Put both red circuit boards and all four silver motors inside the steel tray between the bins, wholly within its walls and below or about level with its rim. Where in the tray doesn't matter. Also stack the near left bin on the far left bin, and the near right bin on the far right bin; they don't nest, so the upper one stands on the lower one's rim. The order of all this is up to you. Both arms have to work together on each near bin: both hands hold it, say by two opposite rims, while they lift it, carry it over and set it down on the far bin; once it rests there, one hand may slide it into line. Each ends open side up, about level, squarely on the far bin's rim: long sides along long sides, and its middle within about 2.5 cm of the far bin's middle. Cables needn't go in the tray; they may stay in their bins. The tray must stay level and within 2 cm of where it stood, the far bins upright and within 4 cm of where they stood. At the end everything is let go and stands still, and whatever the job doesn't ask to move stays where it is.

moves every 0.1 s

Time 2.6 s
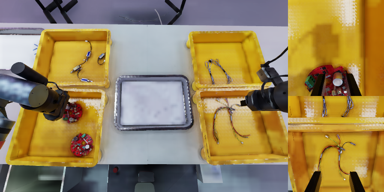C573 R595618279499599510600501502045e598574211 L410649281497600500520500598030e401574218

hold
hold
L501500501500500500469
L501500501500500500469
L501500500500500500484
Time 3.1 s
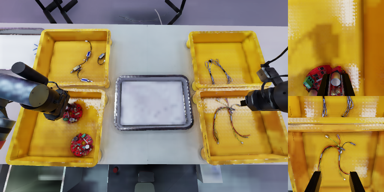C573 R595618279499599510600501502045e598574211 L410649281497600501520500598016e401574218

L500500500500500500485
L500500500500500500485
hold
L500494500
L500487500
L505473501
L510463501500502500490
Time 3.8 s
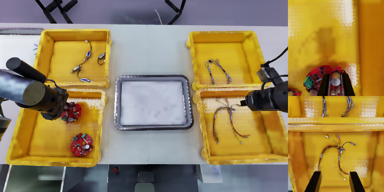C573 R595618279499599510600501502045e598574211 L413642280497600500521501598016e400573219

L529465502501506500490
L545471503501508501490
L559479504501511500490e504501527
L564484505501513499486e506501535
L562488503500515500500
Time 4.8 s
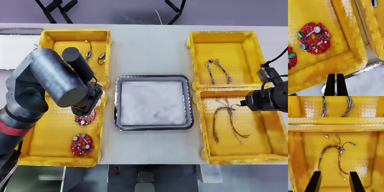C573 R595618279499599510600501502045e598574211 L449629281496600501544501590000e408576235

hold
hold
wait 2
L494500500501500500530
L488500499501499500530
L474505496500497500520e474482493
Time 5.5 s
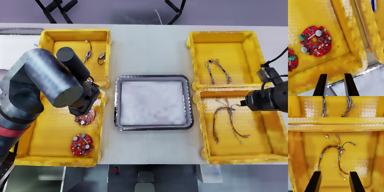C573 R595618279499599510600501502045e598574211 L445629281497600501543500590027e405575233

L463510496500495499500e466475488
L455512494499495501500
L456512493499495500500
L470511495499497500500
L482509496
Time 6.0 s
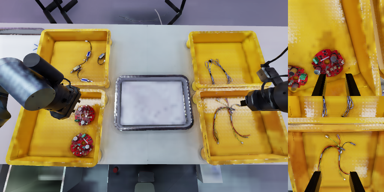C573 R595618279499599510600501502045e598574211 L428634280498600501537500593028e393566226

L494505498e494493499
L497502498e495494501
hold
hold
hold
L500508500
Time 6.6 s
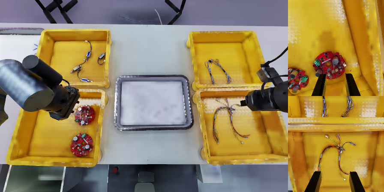C573 R595618279499599510600501502045e598574211 L426636279498600501537500593028e392565226

L500516499
L500523498500499499500
L500526498
L500522497
L501516498
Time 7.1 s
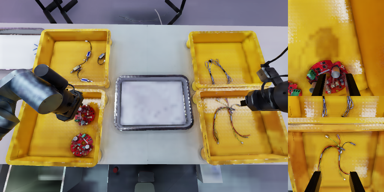C573 R595618279499599510600501502045e598574211 L426646279498600501536500593028e395568225

L501511499
L501509499
L501506500
L501502500
hold
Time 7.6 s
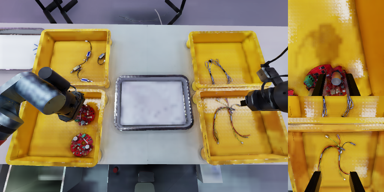C573 R595618279499599510600501502045e598574211 L426649279498600501536500593028e396569225

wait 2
L501501500500500500471
L501501500500500500471
L501500499500500500485
L500500499500500500485
L500500499500500500485
L500493499
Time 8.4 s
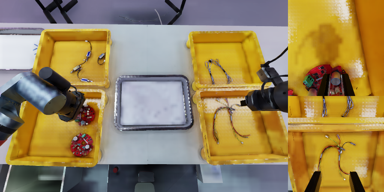C573 R595618279499599510600501502045e598574211 L426649279499600501536500593016e395568225

L500486500
L500469501
L501456501500501501490
L511453503501504501490
L521455504501505500490
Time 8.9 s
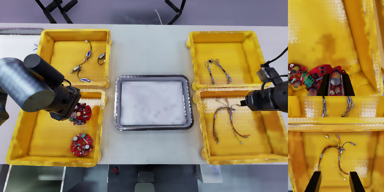C573 R595618279499599510600501502045e598574211 L430631278498600500538501592016e393565228

L540470506501506499490
L554485508501507500490e520509539
L567498506501509499490e530514544
L566504507501510500490
L567512506500509499490
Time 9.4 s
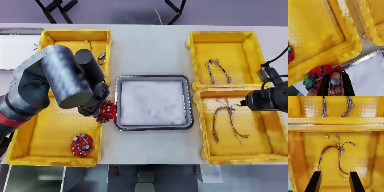C573 R595618279499599510600501502045e598574211 L459627281498600501550501586016e406571245

L567515506501508499490
L558524504500507500490e542507528
L552530504500506500490e537503524
L529532504500504500490
L515531501
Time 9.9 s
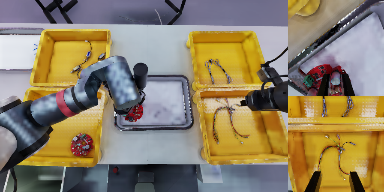C573 R595618279499599510600501502045e598574211 L483640283499600501559499581016e425576255

L502524500
L501517498
L500510500
L500507499e500497504
L500503500e499497505
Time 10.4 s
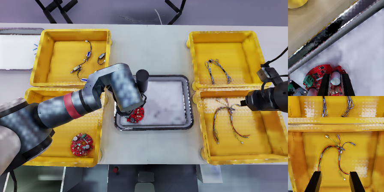C573 R595618279499599510600501502045e598574211 L484648283499600501559500581016e427577255

L498500502
L498500501
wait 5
L500500500500500500515
L500500500500500500515
L500500500500500500512
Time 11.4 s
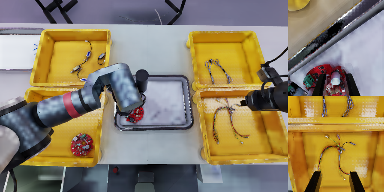C573 R595618279499599510600501502045e598574211 L483648283499600501559500581028e426577255

hold
hold
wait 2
L500492500
L500484500
L494473494501496500500
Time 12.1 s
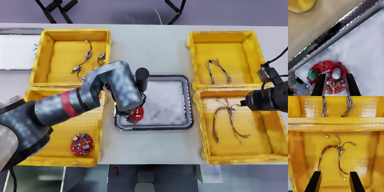C573 R595618279499599510600501502045e598574211 L483644283499600501557500582029e424576255

L487466487501491501500
L471473470501483502500
L458481458501475502500e457493476
L450490449499470503500e452489468
L448493449499468504500
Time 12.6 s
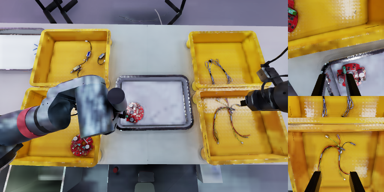C573 R595618279499599510600501502045e598574211 L465632265494600501518500598029e408572244

L448496448499467503500
L448498448499468503500
L454502452498476503500e460467459
L460504458498483502500e465462468
L473508475499491502500
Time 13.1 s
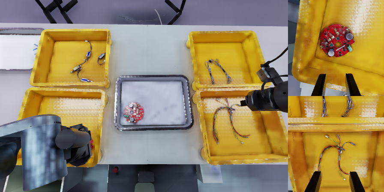C573 R595618279499599510600501502045e598574211 L442633243491600497473501596029e389561223

L486512486499497501500
L496508495
L497503496
hold
hold
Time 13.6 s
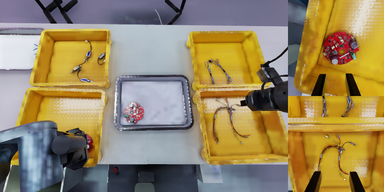C573 R595618279499599510600501502045e598574211 L440635240491599496471501596029e387559220

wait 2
L500508499
L500516499500499500500
L501522497
L500526497500498499500
L500521497
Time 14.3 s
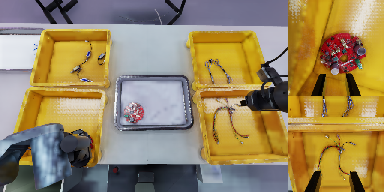C573 R595618279499599510600501502045e598574211 L439645240491600496469501595029e389561218

L499515498
L501511499
L500509499
L501505499
hold
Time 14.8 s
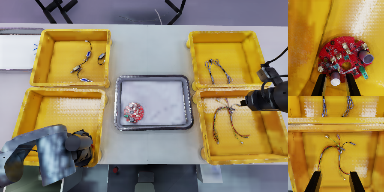C573 R595618279499599510600501502045e598574211 L439649239491600496469501595029e390562217

hold
hold
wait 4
L500500500500500500470
L500500500500500500470
L500500500500500500484
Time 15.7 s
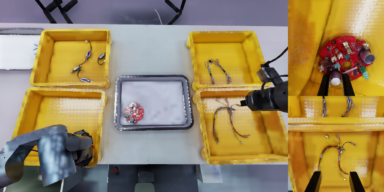C573 R595618279499599510600501502045e598574211 L439649239491600496469501595016e389562218

L500500500500500500485
L500500500500500500485
L500493502
L499485503
L497468512501503500490
L496455520501506501490
L505456532502511501490
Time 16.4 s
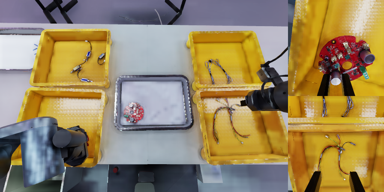C573 R595618279499599510600501502045e598574211 L439636244490599496475502597016e388559224

L515461538502514500490
L538474539502518499490
L555487537501521499490
L567498529500524498490
L568503524501525499490e558520554
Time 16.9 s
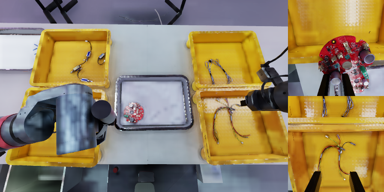C573 R595618279499599510600501502045e598574211 L462628260490599499512502599016e406570245

L569508519501526499490e560511550
L568510518501527499490
L568512515501525499490
L569514514501523500490
L566517513501520500490e563491524
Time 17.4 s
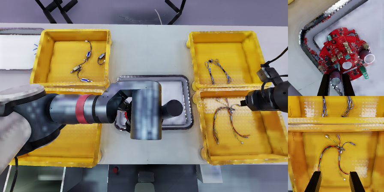C573 R595618279499599510600501502045e598574211 L497635267491600504554501584016e437574262

L564519512501518499490e561487519
L546521510501512500490
L533522506500506500490
L516519503500503501490
L506515502
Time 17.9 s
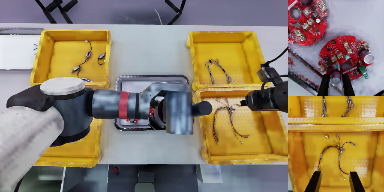C573 R595618279499599510600501502045e598574211 L515646271492600506567501574016e456571265

L501510501e504496503
L500507500e502495505
L500502503
L499500502
hold
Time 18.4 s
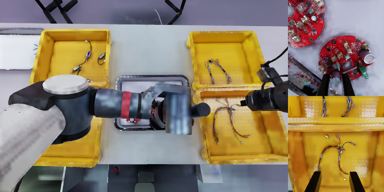C573 R595618279499599510600501502045e598574211 L515648270492600506567501574016e457571266

hold
L499499501501500500514
L499499501501500500510
L499500501500500500507
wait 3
L501493500
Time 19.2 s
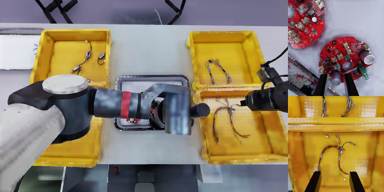C573 R595618279499599510600501502045e598574211 L515648271492600506567501574025e456570266

L501486500
L496477505501502500500
L489470511501505501500
L473474525503511502500
L460480536505516503500e464474525
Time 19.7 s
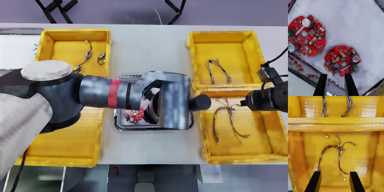C573 R595618279499599510600501502045e598574211 L507636277491599510576500565025e449564272

L450487543506520505500e457471523
L449490545507524504500
L448493544508525504500
L448494544510526504500
L449494543510527502500
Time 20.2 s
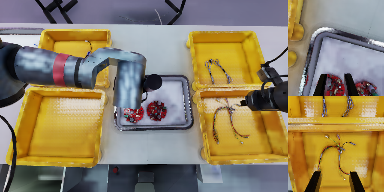C573 R595618279499599510600501502045e598574211 L482632300494596528598499522025e425550278

L447495543510528502500
L446496543510527501500e446477482
L447497543509527500500e450478477
L447500542508525499500
L446500544508524498500
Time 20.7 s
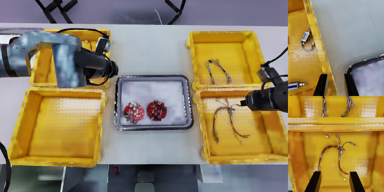C573 R595618279499599510600501502045e598574211 L458630323516589542595498468025e402538271

L447503543507521498500
L448503546507518498500
L463509539505513498500
L473513539505510498500
L488515531504507499500e509532499
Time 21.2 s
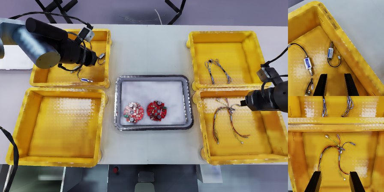C573 R595618279499599510600501502045e598574211 L440633339529586542583499445025e401532271

L495517526503504498500e509538496
L498515514501502498500e507529496
L500510503e504514498
L500504499
L501502499
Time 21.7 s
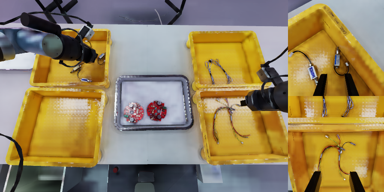C573 R595618279499599510600501502045e598574211 L439637344531585543582499443025e403541271

L501501499
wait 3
L504507503499498500500
L507514506498497499500
L510520509497497499500
L509524510496495499500
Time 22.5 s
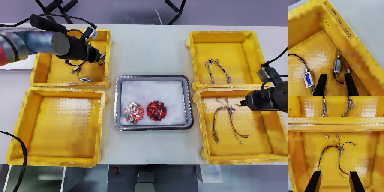C573 R595618279499599510600501502045e598574211 L441643348530586542584497446025e409546272

L509520507498497500500
L507514505
L504511503
L503509503
L502506501
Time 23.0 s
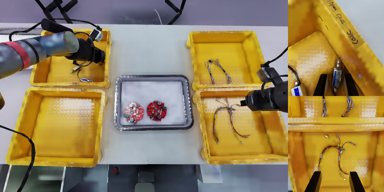C573 R595618279499599510600501502045e598574211 L444649350529586542585497447025e417553273

L501502500
hold
hold
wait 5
L500500500500500500475
L500500500500500500475
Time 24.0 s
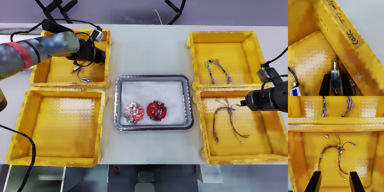C573 R595618279499599510600501502045e598574211 L444650350529586542585497448013e418554273

L500500500500500500488
L500500500500500500488
L500500500500500500488
L499493500
L499487500
L496469500
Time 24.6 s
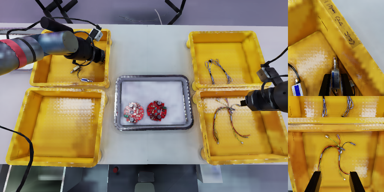C573 R595618279499599510600501502045e598574211 L445646349529586541586495448013e415550274

L496456498501499500490
L502457489501498501490
L511465477501498501490
L528477461500497501490
L539483450501494500490e475501481
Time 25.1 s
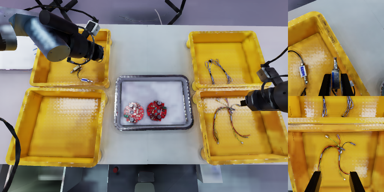C573 R595618279499599510600501502045e598574211 L449632340526587541588496453013e406533275

L552490439501492500490e478522477
L559491437504489499490e486533479
L561495440505488498490e500541485
L560502443504490497490e513546491
L550517450500495498490
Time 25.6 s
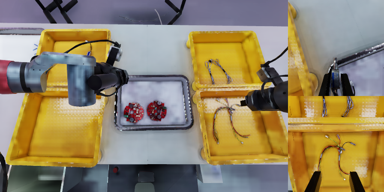C573 R595618279499599510600501502045e598574211 L473633313519586547595497468012e405548269

L537526460499496499490
L525530474
L512533486499499500490
L503526495
L504517496
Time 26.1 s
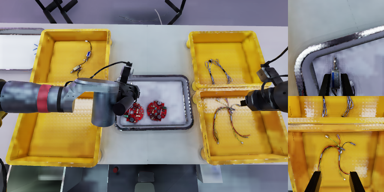C573 R595618279499599510600501502045e598574211 L482646304517586547596496472012e413561266

L501510499
L501507499e501507494
L501504499e500505495
L501501499
hold
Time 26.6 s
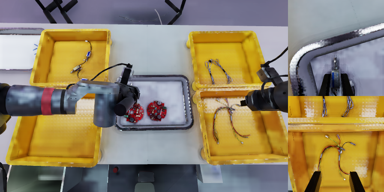C573 R595618279499599510600501502045e598574211 L481648304517586547596496472012e414563264

hold
L501500500500501500514
L501500500500501500513
L501500500500500500510
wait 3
L499495497
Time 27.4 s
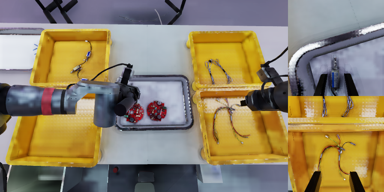C573 R595618279499599510600501502045e598574211 L482648304518586547596496472024e414563264

L498489494
L492475489498493500500
L487465486496486501500
L478465494494478501500
L468471501492471501500
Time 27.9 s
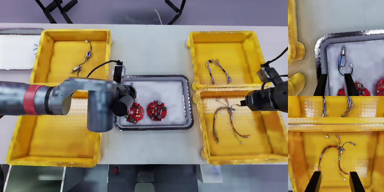C573 R595618279499599510600501502045e598574211 L474635298504590542600496498024e410559265

L460481510490465500500e491497496
L458489514489461499500e492499494
L456496515489459497500
L458499516489460495500
L456501517489460494500
